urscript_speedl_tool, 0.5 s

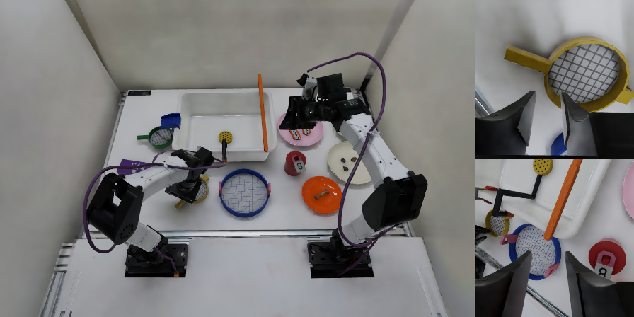R 163 704 560, -56 66 50, 83 41 38, 39. L -174 909 395, -33 94 11, 30 -1 95, 29. Camera 959, 0 85 52, 100 0 0

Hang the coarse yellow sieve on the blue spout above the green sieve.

speedl(in_tool([0.000, 0.000, 0.000, 0.00, 0.00, 0.00]), a=5) # right
rq_move(142) # right
speedl(in_tool([-0.004, 0.000, 0.022, 0.00, 0.00, 0.00]), a=5) # left
rq_move(170) # left
